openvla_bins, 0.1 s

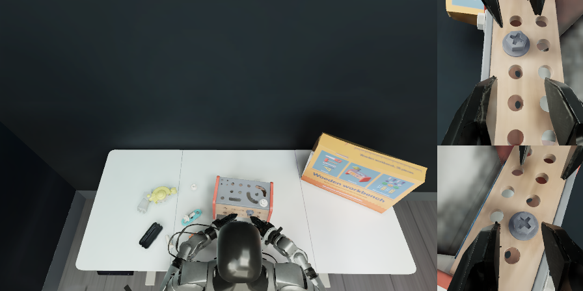R 142 306 1057, -58 -34 74, -37 -70 -61, 35. L 66 299 1066, 82 -39 41, 0 72 70, 39. Camera 1172, -2 -57 -82

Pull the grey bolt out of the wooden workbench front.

128 128 128 128 128 128 109 128 128 128 128 128 128 122
